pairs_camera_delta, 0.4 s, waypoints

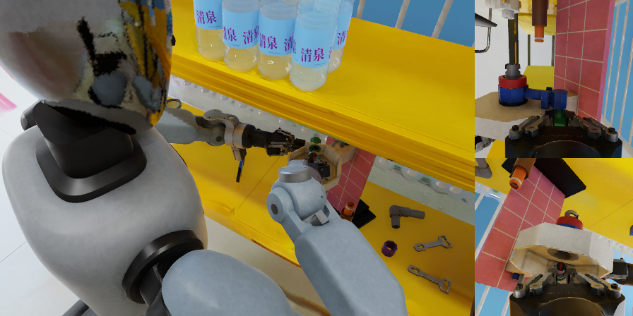R 190 4 920, 29 -25 93, -95 3 30, 14. L 197 -24 985, 89 20 -41, 44 -63 64, 15. Camera 924, 0 -70 -71

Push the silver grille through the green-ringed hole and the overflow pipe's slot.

R: position x=+4 y=-4 z=+4 rotation rx=-0.1 ry=+0.0 rz=+0.0 grip=-14 | L: position x=+0 y=+0 z=-1 rotation rx=+0.4 ry=+0.3 rz=+0.0 grip=-15
